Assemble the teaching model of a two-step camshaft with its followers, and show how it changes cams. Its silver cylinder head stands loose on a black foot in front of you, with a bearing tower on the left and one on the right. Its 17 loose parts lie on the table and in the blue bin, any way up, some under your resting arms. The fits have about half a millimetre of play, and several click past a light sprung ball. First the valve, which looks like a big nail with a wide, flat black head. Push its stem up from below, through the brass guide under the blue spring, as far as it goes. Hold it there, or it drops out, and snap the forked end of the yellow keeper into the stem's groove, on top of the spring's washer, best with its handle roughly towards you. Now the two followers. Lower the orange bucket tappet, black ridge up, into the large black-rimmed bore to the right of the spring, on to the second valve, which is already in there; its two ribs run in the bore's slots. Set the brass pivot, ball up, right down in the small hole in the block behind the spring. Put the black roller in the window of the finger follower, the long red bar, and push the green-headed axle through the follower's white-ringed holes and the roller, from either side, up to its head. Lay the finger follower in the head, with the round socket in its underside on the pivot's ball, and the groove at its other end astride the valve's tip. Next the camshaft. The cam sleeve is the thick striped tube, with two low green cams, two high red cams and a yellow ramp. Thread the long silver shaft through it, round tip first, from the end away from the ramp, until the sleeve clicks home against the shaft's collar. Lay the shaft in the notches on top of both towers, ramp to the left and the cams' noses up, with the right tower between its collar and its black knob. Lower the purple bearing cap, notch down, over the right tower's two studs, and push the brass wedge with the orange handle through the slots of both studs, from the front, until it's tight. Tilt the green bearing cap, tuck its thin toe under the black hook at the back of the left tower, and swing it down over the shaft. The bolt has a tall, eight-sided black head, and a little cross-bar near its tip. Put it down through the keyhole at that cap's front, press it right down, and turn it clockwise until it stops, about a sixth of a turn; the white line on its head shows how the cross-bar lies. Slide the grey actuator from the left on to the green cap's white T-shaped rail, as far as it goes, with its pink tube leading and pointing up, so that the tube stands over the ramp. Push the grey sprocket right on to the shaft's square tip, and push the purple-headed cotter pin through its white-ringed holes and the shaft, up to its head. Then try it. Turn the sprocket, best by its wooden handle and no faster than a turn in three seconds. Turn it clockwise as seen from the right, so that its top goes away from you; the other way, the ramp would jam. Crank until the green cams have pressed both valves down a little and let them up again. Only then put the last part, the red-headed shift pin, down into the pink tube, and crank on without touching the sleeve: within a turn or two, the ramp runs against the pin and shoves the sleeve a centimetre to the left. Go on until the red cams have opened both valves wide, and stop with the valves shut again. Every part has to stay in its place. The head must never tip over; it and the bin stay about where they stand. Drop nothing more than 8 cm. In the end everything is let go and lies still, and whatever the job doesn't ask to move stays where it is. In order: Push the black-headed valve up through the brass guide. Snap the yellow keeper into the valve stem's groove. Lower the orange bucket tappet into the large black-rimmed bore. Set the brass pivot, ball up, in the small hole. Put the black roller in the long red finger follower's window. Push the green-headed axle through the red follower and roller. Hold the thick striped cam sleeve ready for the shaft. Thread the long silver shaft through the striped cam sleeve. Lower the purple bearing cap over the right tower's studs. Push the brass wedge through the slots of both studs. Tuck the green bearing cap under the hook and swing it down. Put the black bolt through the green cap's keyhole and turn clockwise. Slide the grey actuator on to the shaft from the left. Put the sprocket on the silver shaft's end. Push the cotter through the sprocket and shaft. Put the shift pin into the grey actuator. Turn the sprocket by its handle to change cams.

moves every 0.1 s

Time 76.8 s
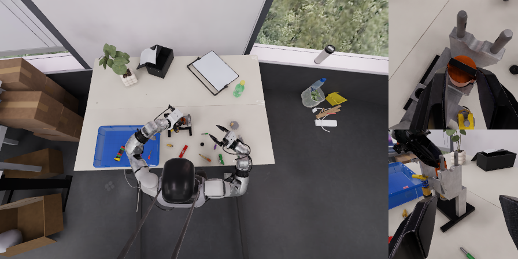C573 R528714316422507562562502578059e562726244 L489720330557570542557502418026e432700287

L501502500
L501502500
L501503500
L500503500
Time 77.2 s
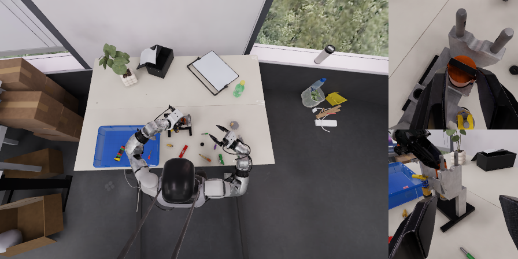C573 R528714316422507562562502578059e562726244 L489720330558570542557502418026e432700287

L500504500
L500504500
L500502500
hold
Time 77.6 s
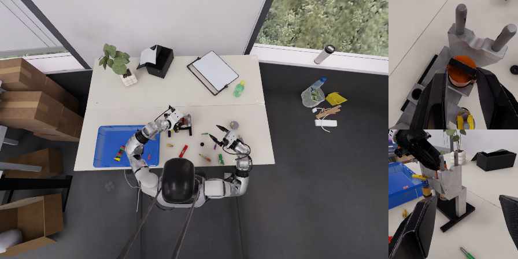C573 R528714316422507562562502578059e562726244 L489721330558570542557502418026e431701286

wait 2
L500503500
L500506500
L500508500
L500508500
L500506500
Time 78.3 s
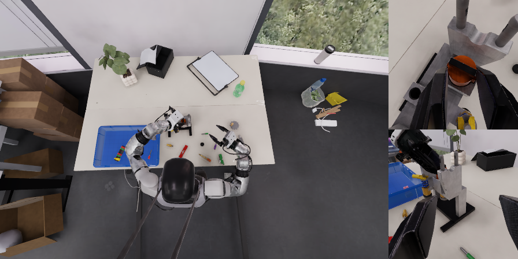C573 R528714316422507562562502578059e562726244 L489724330558570542558502418026e431702286

L500504500
L500503500
L500503500
L500503500
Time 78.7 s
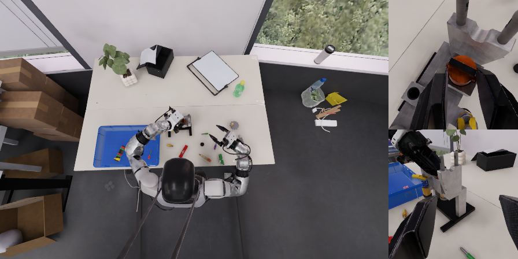C573 R528714316422507562562502578059e562726244 L489725330558570542558502418026e431703286

L500502500
hold
hold
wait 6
L500500500500500500514
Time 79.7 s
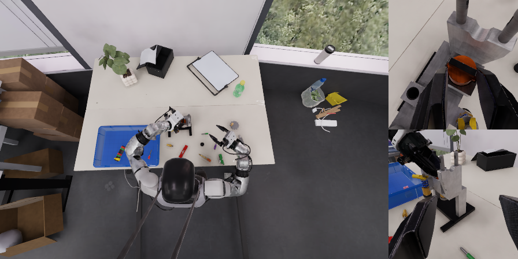C573 R528714316422507562562502578059e562726244 L489725330558570542557502418027e431703286

L500500500500500500510
L500500500500500500507
hold
hold
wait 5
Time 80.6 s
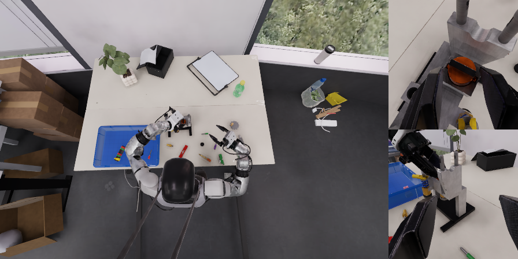C573 R528714316422507562562502578059e562726244 L489725330558570542557502418035e431703286

R492506497499499498483 L498498498
R484512495498497495483 L496495497
R466525491495493490490 L492490493
R454535489493491486500 L488485492
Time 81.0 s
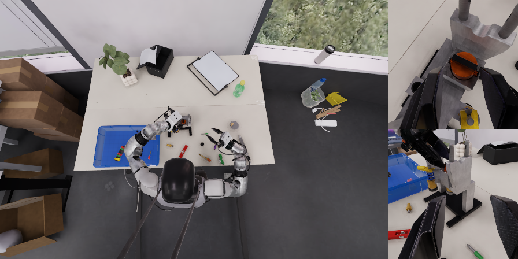C573 R521720314420515558558500581043e561727244 L487724330556570543558503418035e429702285

R446541486492489483500 L487482489499500499525
R443543484491488482500 L488481488499500499525
R443544483491487481500 L496478485500502491515
R443546482490487481500 L503477481500504484500
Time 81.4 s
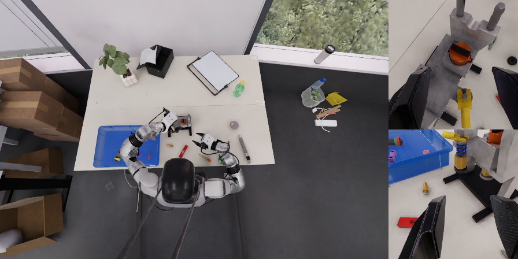C573 R502733310417537543545498589042e559727251 L483718325559568542558500418060e425701281

R444547482490488481500 L507475480503505472500
R444548481490488481500 L508470481505506464500
R449546480490489482500 L498466487510504464500
R456544483491491482500 L490462491513502467500
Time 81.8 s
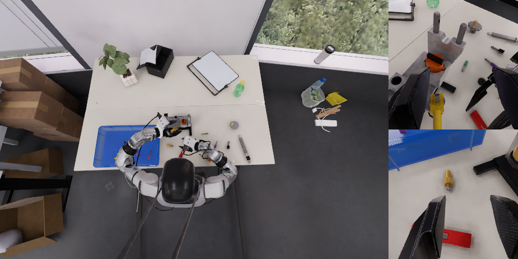C573 R482747304422556527532499595042e551730265 L483713319582540540550480416060e418709271

R469535486493493486500 L475467495516498474500
R479526491495495489500 L467473497516496477500
R490514496498498494500 L457481496517494483500
R494505498 L451485496518492487500
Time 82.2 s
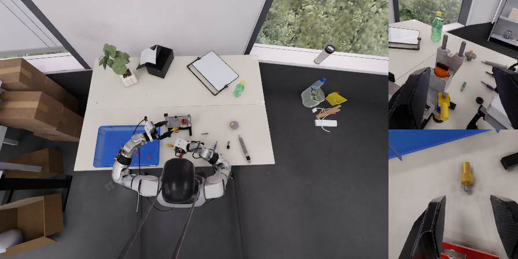C573 R476755301428566519527502596042e544730270 L471708317587512548550478416060e414716255

R498501500 L441494493518489494500
R497499500 L434500490519487499500
R497499500 L438509487515487506500
R497499500 L445511485512488510500
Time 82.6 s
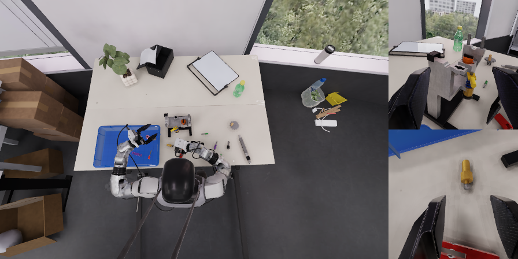C573 R476755301428567519527502596042e544730270 L450711313579501562562491422060e414719240

R498499501 L460509488507491510500
R498498501 L472508491504494508500
R498498501 L486503495502497505500
R499499500 L493502497501498503500
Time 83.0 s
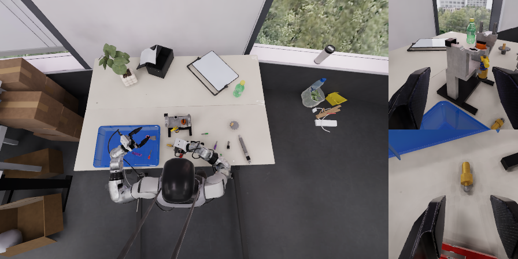C573 R475755302428567519527501596042e543731270 L441713311574504567567501426060e414719235

L498501498
L499501499
hold
hold
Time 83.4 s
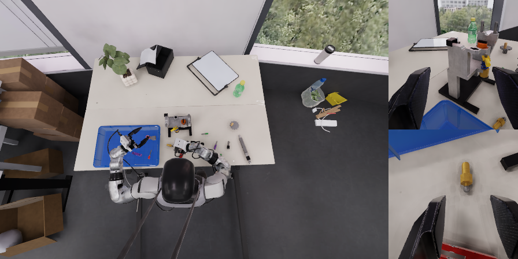C573 R475755302428567519527501596042e543731270 L440713311573504568568502427060e414719235

R493508503500500502500
R485515505500501503500
R482518507
R483517506
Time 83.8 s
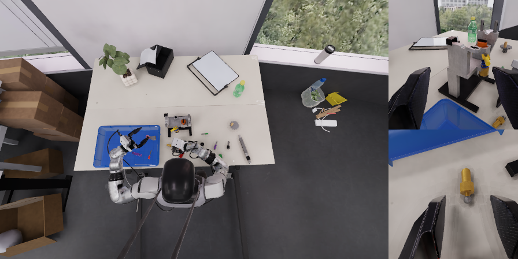C573 R470759303426565520528502596042e540732270 L440714310573505568568502426060e414718234

R488513504
R491509503
R495505502
R497502501
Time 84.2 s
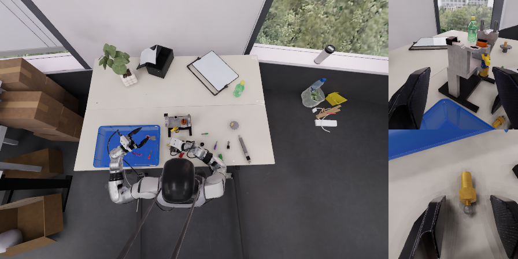C573 R468762304427565520528502596042e538733270 L440714310573505568568502426060e414718234

R499499501501500500463
R499499500501500500463
R499499500500499500477
R499499500500499500491
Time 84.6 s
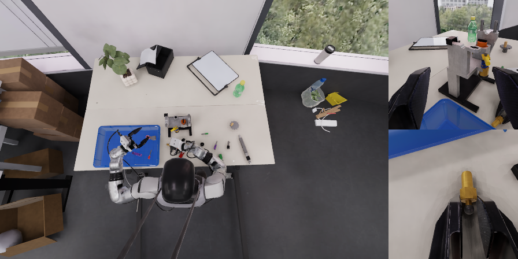C573 R468762304427565521528501596014e538733270 L440714310573505568568502426060e414718234

R499499499500499500491
R499499499500500501491
R499494499
R499489499
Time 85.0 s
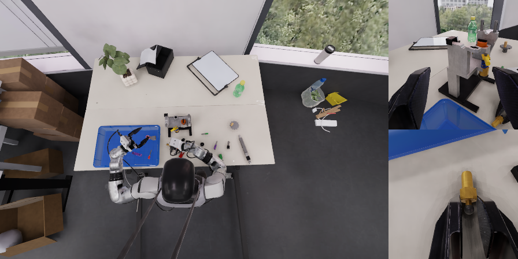C573 R468762304427565521528501596014e538733271 L440714310573505568568502426060e414718234

R500482500
R499476500
R500482500
R500491500
